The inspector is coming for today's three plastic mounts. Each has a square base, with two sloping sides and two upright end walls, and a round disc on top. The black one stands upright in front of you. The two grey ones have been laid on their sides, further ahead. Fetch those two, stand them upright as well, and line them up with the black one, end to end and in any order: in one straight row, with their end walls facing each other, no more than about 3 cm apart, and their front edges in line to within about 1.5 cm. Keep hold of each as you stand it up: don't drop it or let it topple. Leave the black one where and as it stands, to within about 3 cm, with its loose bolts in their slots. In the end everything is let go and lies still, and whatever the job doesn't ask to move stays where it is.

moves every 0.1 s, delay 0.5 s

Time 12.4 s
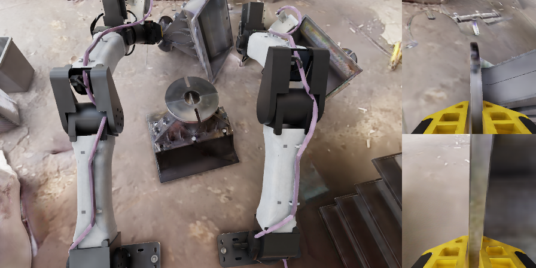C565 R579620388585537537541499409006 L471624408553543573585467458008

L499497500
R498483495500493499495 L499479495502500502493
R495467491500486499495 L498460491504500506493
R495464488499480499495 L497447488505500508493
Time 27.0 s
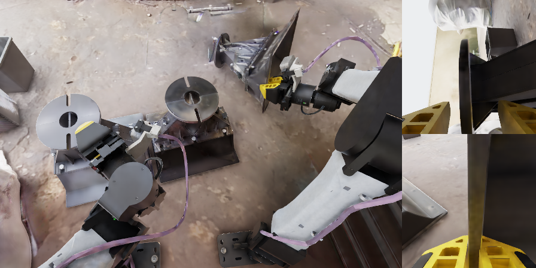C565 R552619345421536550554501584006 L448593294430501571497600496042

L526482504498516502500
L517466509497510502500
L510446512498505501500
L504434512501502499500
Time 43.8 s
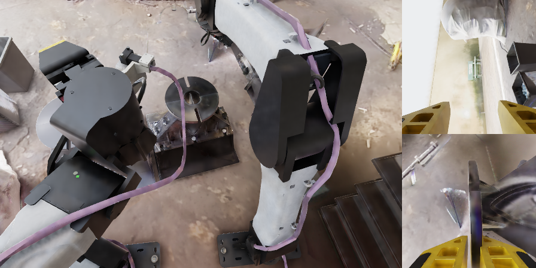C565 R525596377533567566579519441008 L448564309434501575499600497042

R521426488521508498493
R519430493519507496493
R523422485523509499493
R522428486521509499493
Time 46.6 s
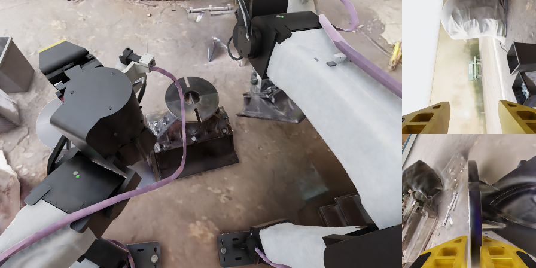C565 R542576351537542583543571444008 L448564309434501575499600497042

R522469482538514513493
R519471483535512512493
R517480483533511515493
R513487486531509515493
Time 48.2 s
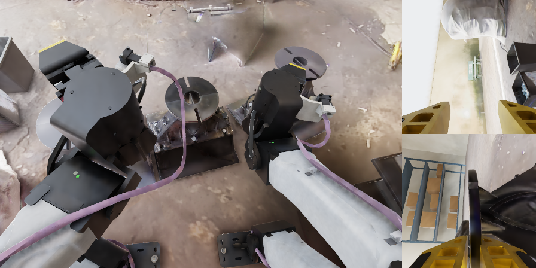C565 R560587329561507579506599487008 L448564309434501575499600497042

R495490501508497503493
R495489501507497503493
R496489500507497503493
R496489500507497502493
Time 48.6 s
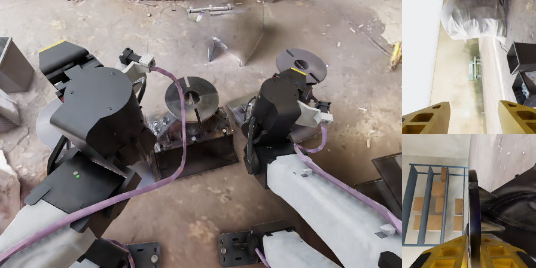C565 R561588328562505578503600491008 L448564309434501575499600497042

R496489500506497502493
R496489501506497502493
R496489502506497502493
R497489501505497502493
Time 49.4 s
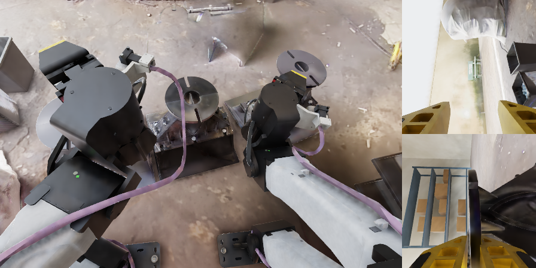C565 R560589328562504579502600494008 L448564309434501575499600497042

R505489497504504500493
R505490497504504500493
R504491498503503500493
R503491499503503500493
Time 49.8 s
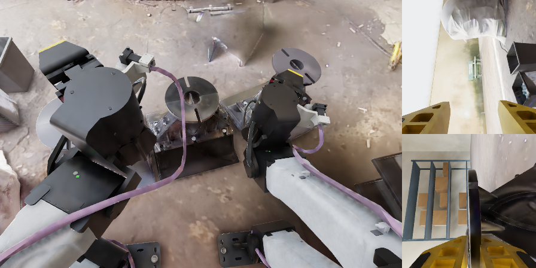C565 R559589329557504582500600495008 L448564309434501575499600497042

R502492500503502499493
R500493501
R499494502
R498497502
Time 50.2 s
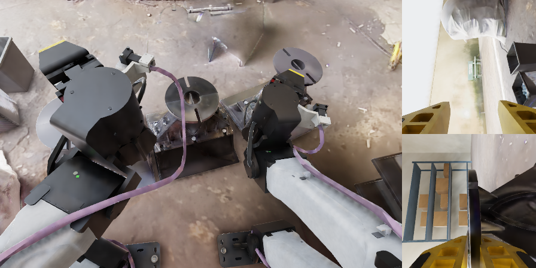C565 R559588328559504581500600495008 L448564309434501575499600497042

R498499503
R498501503
R498501503
R498501503
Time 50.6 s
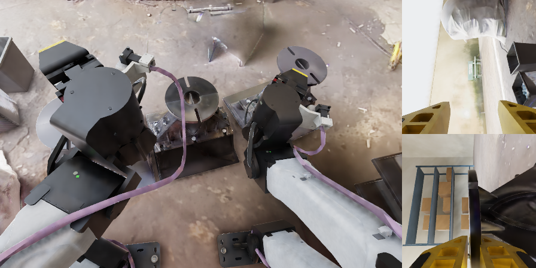C565 R560587327561501579501600498008 L448564309434501575499600497042

R493503498499503500493
R488505493499507500493
R486507488499511501493
R490507486500513501493
R499505486500514501493
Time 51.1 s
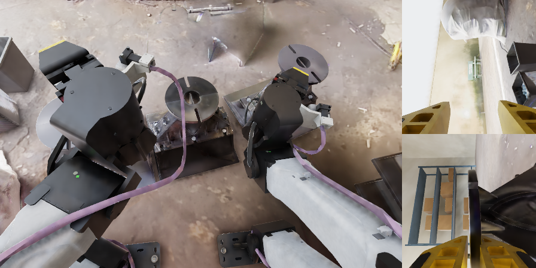C565 R560586328561501579501600499008 L448564309434501575499600497042

R504508488500512500493
R506511490499510500493
R504515492498507500493
R503517494496504499493
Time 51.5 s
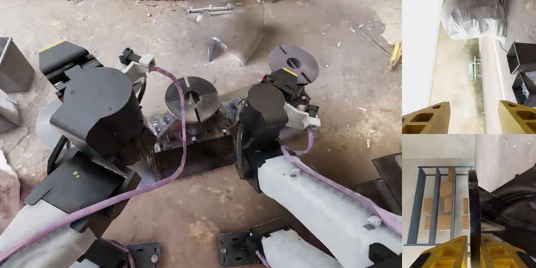C565 R553587327563501578501600498008 L448564309434501575499600497042

R503519495496503499493
R503522496495502498493
R502523496494501498493
R502521495493500498493
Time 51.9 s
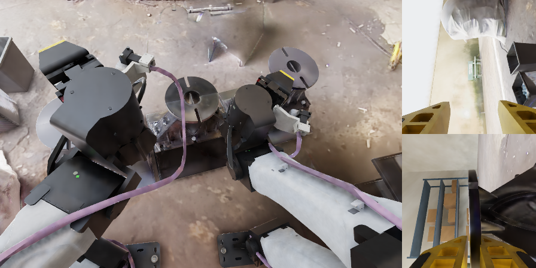C565 R553587325570499571500600502008 L448564309434501575499600497042

R502520494492500498493
R502520494492500497493
R502520494492500497493
R502520495492499497493
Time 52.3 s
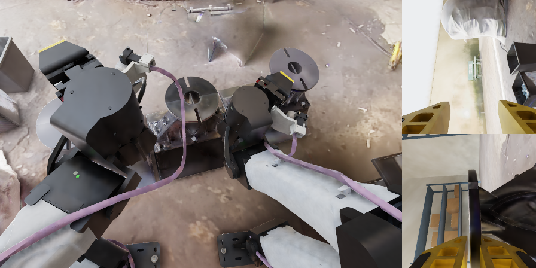C565 R553588325572497569499600505008 L448564309434501575499600497042

R502518496492499497493
R501513498494499498493
R500508500496499499493
R500504501
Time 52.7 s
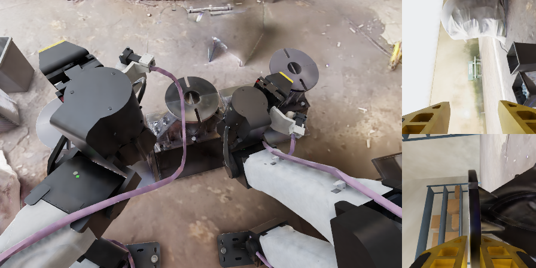C565 R553588324573497569499600505008 L448564309434501575499600497042

R500503501
R500503501
R500503501
R500503501
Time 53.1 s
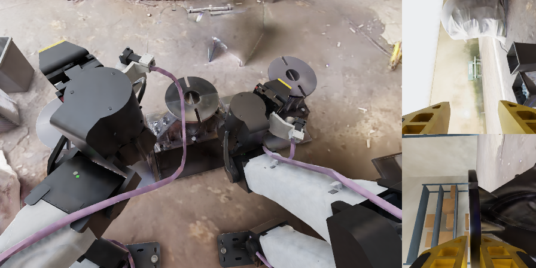C565 R554592323572500569500600500008 L448564309434501575499600497042

R499503501
R499503501
R499503501
R499503501
R499503501
R499503501
R499503501498499499535
R499503501498499499535
R500502500498500499525
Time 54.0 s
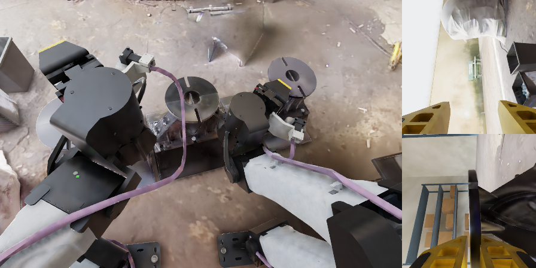C565 R554592323573500569500600500008 L448564309434501575499600497042

R502504497497503498500
R503504496497504498500
R504504496497504498500
R504504497497504498500
R504504497497504499500
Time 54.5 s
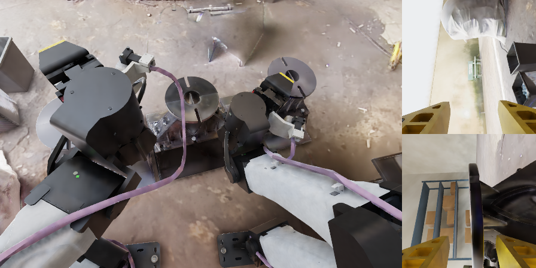C565 R553591324570500572499600501041 L448564309434501575499600497042

R504504497498503499500
R503503498498503499500
R502503498
R494503491498500499500
R487502483498497499500
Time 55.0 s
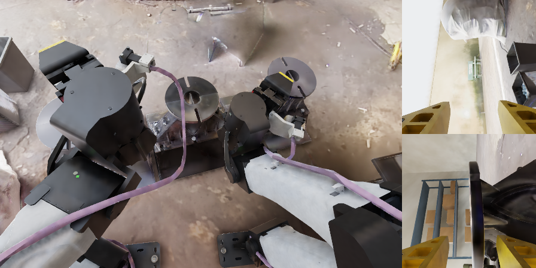C565 R553591324570500571500600501041 L448564309434501575499600497042

R481501476499495500500
R480496472501494501500
R485480478502495501500
R489468483501496501500
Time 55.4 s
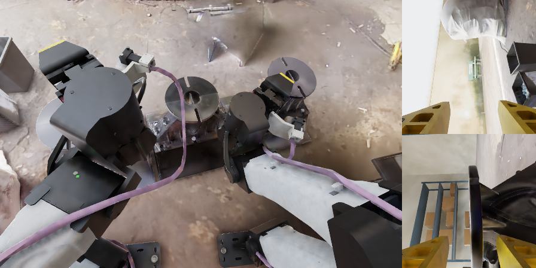C565 R553592322572500570501600499041 L448564309434501575499600497042

R494453490
R495444497
R495462501499497499500
R495485502497497498500
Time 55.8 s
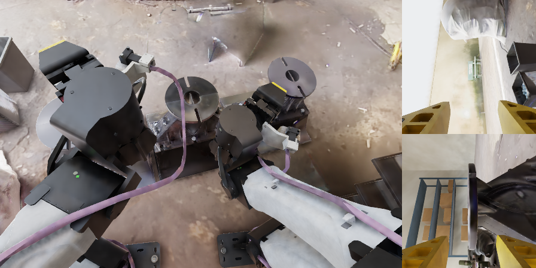C565 R547591316569500573501600498041 L448564309434501575499600497042

R495502502496496497500
R495501502498496499500
R495498502500496500500
R495497502501496501500
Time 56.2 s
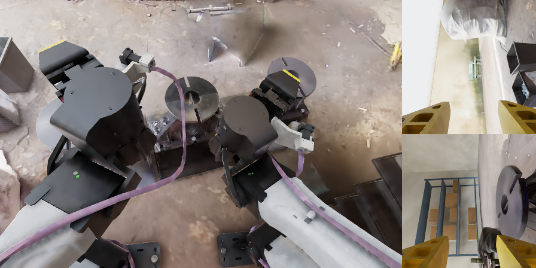C565 R546574313569499572499600502041 L448564309434501575499600497042

R495496502502496502500
R497495502503497502500
R498495502503497502500
R498496502503498502500
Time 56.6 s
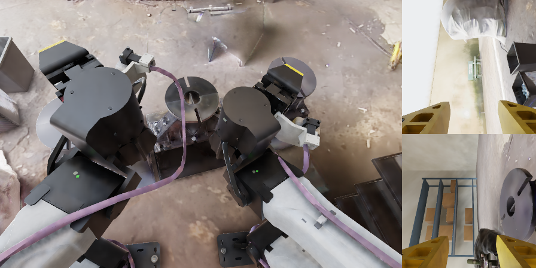C565 R546575313569501572503600497041 L448564309434501575499600497042

R499497501502499502500
R500498500
R500498500
hold
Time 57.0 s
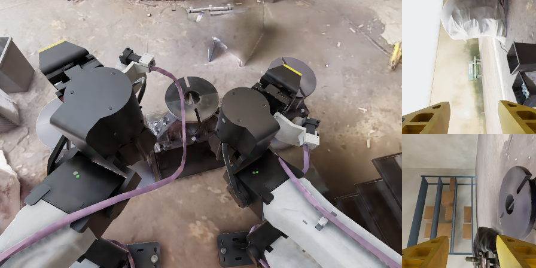C565 R546575313568501573502600497041 L448564309434501575499600497042

hold
hold
hold
hold
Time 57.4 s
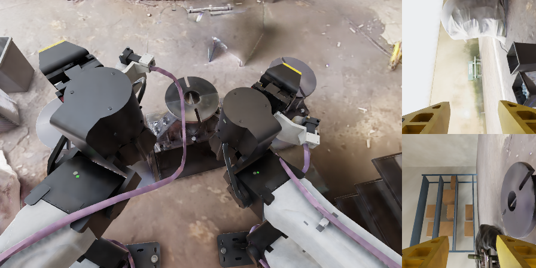C565 R545574313567500574501600499041 L448564309434501575499600497042

hold
hold
hold
hold
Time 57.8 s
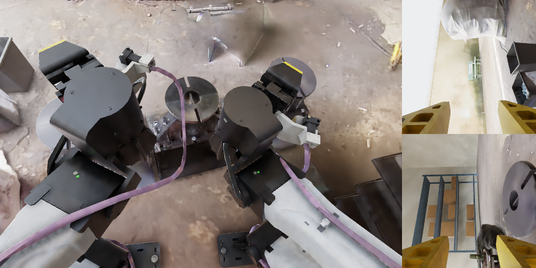C565 R545574313567500574500600499041 L448564309434501575499600497042

hold
hold
hold
hold
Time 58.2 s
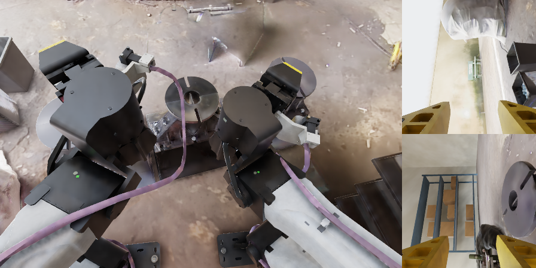C565 R545574313567501574501600499041 L448564309434501575499600497042

hold
hold
